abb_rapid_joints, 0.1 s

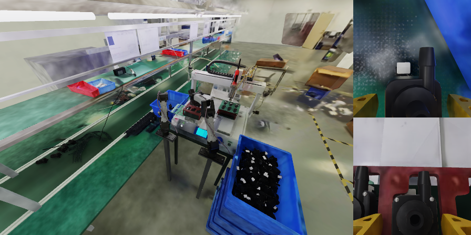R joints 46 128 115 -46 29 36, 440 109 297, 66 1 -75, 2 -100 1, 50. L joints 36 115 28 26 -5 -30, 253 435 61, 34 37 -86, 89 -42 17, 58. Camera -639 -262 1052, 66 38 -64, 50 -87 0
T_ROB_R: MoveAbsJ [45.7,127.9,115.1,-45.6,28.6,36.0], vmax, fine, tool0;
T_ROB_R: g_MoveTo 49.5;
T_ROB_L: MoveAbsJ [36.0,115.0,28.4,26.0,-5.4,-30.1], vmax, fine, tool0;
T_ROB_L: g_MoveTo 57.9;

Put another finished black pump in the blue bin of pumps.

T_ROB_R: MoveAbsJ [45.7,126.9,112.6,-44.9,28.0,36.0], vmax, fine, tool0;
T_ROB_R: g_MoveTo 48.6;
T_ROB_L: g_MoveTo 58.4;
